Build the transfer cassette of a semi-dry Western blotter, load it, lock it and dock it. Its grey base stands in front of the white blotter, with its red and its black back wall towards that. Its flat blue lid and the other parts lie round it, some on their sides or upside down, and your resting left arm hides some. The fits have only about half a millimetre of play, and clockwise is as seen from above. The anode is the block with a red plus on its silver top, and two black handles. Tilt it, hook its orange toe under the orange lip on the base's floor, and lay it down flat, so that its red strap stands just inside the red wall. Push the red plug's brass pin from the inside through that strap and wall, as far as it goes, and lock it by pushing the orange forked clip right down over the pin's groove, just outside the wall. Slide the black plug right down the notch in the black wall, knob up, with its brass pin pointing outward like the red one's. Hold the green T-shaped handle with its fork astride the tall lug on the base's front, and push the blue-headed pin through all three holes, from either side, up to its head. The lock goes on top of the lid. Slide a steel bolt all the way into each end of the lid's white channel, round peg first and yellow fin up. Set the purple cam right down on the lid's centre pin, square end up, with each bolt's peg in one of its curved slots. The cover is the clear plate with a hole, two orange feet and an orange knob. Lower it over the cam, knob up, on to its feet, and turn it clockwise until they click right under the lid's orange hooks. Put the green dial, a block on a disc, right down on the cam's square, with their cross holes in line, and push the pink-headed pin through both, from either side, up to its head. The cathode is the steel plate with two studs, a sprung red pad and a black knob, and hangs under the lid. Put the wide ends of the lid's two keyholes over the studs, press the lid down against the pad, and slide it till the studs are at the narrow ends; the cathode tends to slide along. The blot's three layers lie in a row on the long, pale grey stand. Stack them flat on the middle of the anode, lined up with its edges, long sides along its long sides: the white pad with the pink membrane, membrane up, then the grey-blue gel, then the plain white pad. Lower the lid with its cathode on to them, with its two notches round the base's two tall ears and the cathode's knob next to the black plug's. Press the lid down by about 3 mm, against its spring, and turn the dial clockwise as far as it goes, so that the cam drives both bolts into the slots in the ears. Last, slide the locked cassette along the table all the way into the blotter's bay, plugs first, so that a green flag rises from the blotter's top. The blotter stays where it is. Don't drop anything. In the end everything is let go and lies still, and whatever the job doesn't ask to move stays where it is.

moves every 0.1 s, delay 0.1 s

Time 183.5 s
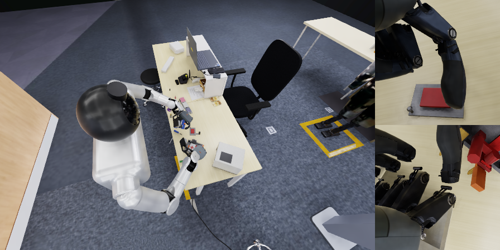C556 R507748354467594511564513576030e472723272 L491743403481591462405493530027e419702457

R486502491499504504500 L495505502500494501500
R486503491499504505500e474509504 L495504502500494501500
R490502494500503504500e476508508 L496503502499496501500
R486502497501502504500 L496503503500496501500
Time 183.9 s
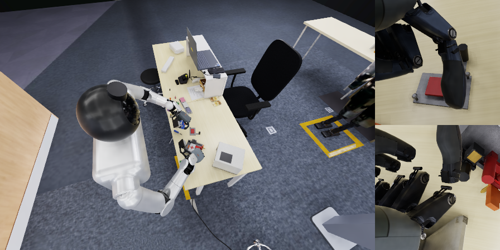C556 R502749350463592512567518571030e465726272 L490744403483590460403492522027e415704457

R487501494500503504500 L496503503500495501500
R487502491499504505500 L495504502499495501500
R486502492500504505500e471505509 L495505502500494501500
R486502492500504504500e468505512 L494505503500494501500
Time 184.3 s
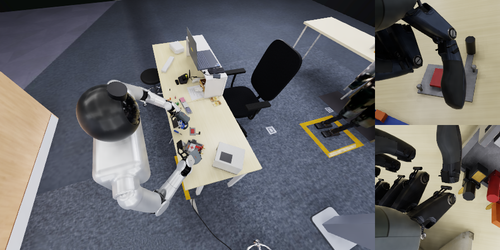C556 R498749347459590513570522568030e458728273 L488746404485590459402490515027e412706456

R483501495501504505500 L494504503499494501500
R489501496500503504500 L496503503500496501500
R490502494499503504500 L496503502500496501505
R489502493500504504500e477500508 L496503502500495501505
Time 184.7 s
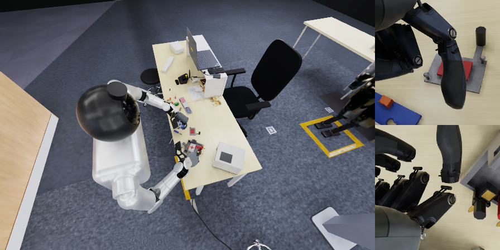C556 R493750345455588515572527564030e448729275 L486748404487590458401489508027e409707456

R487502492500504504500e473500509 L495504502499494502500
R484502494500504505500 L495504502499494501500
R486502492500504505500 L495504502500494501500
R486503491500504505500 L495504503500494501500
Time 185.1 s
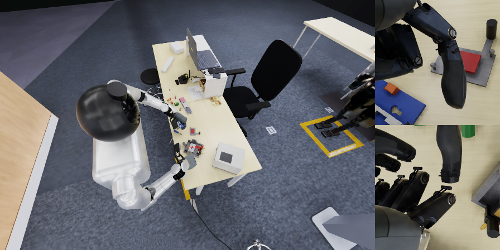C556 R489750342451585517574531560030e440728278 L485750405489589456401488500027e406708455

R490502494500503503500 L497502502500496501500
R490503494499503503500e483497507 L496503502500497501505
R490505493499504504500e481496508 L496503502500495501505
R487505494500504505500 L495504503500494501500
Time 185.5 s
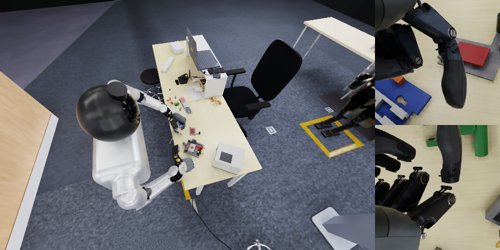C556 R485752338448583518575535555030e434728278 L483751405490589455401486494028e403709454

R487506492500503504500 L495503502499495501500
R487506491500504504500 L495504502500495501500
R488506491499504504500 L496504503500495501500e490506493
R489505493499503504500 L496503502500496501500e491506492
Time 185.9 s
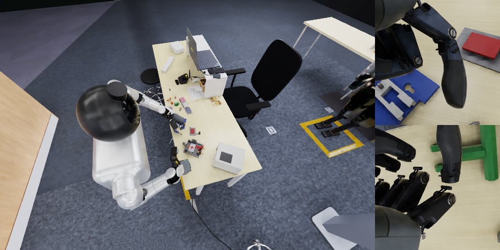C556 R480754335444580521576540551030e428727278 L481753406493589454402485486028e400711453

R490506493500503504500e485495504 L496503500499495501505
R489507492500504504500e483495503 L496503501499495501505
R487506493500504504500 L495504501500495501500
R488507493499504504500 L496504501500495501500
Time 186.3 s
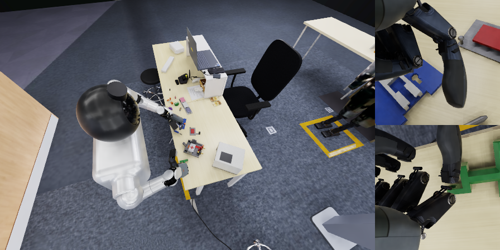C556 R476756332441578523576544547030e422725278 L480754406494588453404483480029e397712451

R493505495499503502500e493498496 L498502500500497500500e494503495
R494504495500502502500 L498501501500497500500
R492505494500502503500 L497502501499496501500
R495504495e495499495 L498501501e495503496
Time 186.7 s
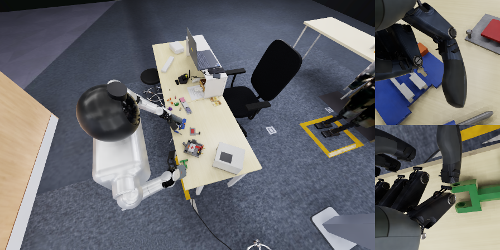C556 R473758331439575525576547544030e419724277 L478756407496588453405482475029e395714449

R495503496499502502500 L498500500500498500500
R494504495 L498501500500498500500
R496503497 L496503501500495501500
R498501498 L495504503500493501500
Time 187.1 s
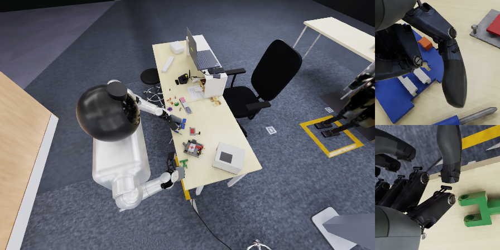C556 R471759329438574526576549542030e417723276 L477756407497588453406482471029e393714447

L494505501499494501500
L495504501499494501500e489506486
L496503501500495501500e489507484
L495504500499495502500
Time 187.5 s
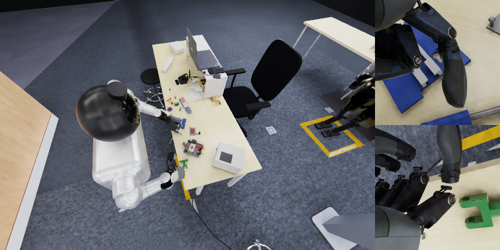C556 R471760329438574525576550542030e417723276 L476758408501588452409480463029e389716444

L497503501499496501500
L498502501500497500500
L497502501500497501500e493504487
L497502501500496501500e492505484
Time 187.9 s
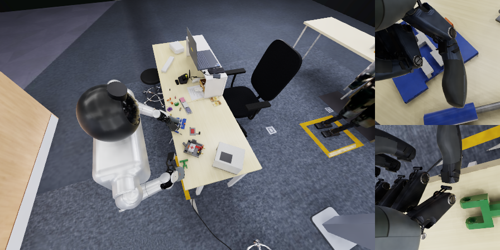C556 R471760329438574525576549542030e417723276 L474760408502588452411479459029e387717441

L497502500499496500500
L497502501499497500500
L498501501500497501500
L499501501e494504484
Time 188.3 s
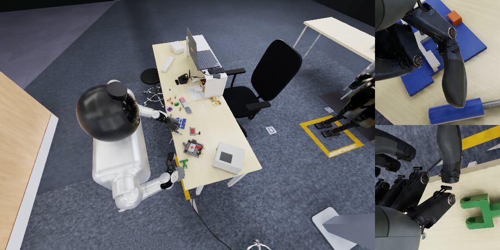C556 R471760329438574525576549542031e417723276 L473761408503587452414478455029e384718437

L499501501500497500500e493505480
L497502500499496500500
L497502500499497501500
L498501501500497501500
